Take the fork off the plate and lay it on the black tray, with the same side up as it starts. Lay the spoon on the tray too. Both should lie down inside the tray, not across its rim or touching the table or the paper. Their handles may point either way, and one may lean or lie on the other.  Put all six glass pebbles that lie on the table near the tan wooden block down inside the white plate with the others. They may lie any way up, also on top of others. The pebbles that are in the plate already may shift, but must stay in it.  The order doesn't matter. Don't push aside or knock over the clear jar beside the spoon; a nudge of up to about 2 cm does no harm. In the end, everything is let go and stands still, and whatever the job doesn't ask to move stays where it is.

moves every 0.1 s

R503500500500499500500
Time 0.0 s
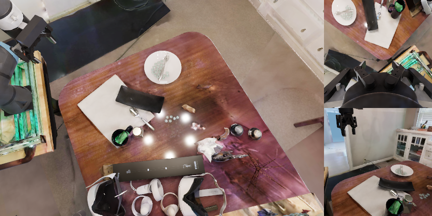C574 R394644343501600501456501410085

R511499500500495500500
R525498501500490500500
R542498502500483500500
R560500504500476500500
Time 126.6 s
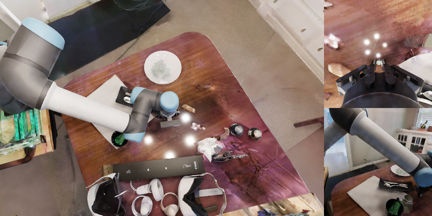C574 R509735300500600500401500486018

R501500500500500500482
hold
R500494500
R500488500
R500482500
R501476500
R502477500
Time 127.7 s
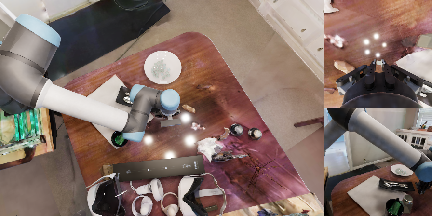C574 R509728300499600500401499486018

R503473499
R503479500
R502484500
R502488500
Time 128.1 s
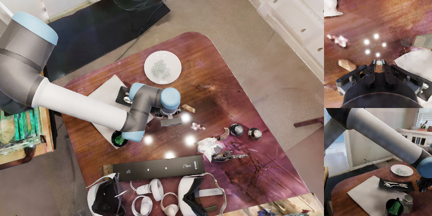C574 R509724300499600500401499486018

R502491500
R502492500
R502493500
R502493500
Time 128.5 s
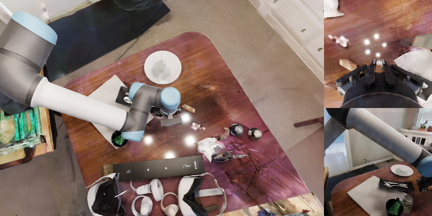C574 R509723300499600500401499486018

R502495500
R501496500
hold
hold
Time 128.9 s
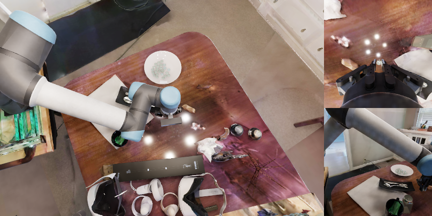C574 R509722300500600500401500486018

hold
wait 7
R505502522
R516503579
R522504653
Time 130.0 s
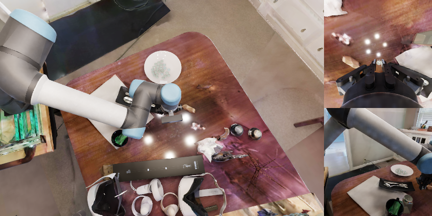C574 R511721307500600500401500486018

R520504643
R513504614
R505505647
R501505613
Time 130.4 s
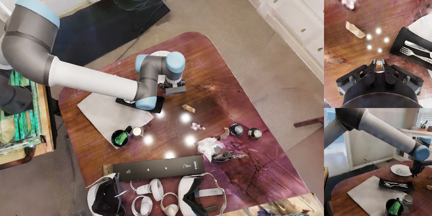C574 R515722340500600500401500486018

R494506648
R493505615
R489505608
R491504575
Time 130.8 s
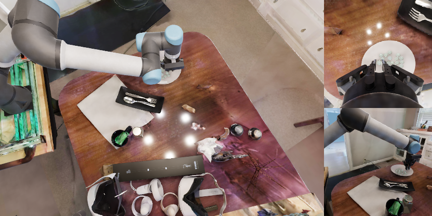C574 R514722370500600500401500486018

R493504548
R496504527
R497503513
R499503506
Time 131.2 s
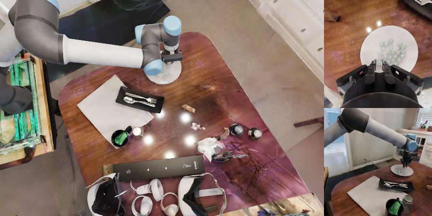C574 R513722378500600500401500486018

R499503502
R499503501
R500502500
hold
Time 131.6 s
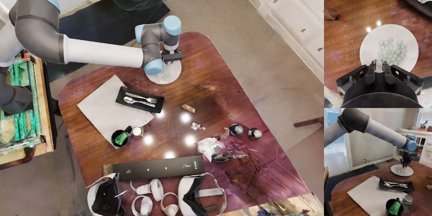C574 R513723379500600500401500486018

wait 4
R500506499
R499511499
R499516498
R499515498
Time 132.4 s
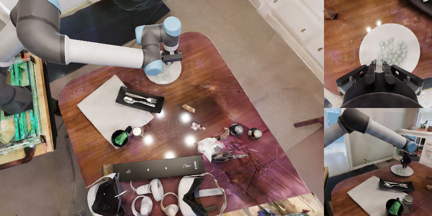C574 R513725379500600500401500486018

R499516498
R499516499
R499514499
R500512499
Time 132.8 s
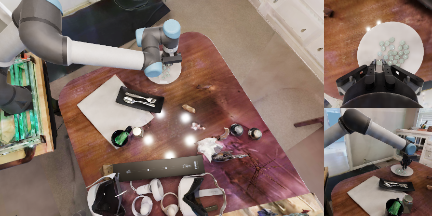C574 R513728379500600500401500486018

R500510499
R500507499
R500505499
R500503499500500500514
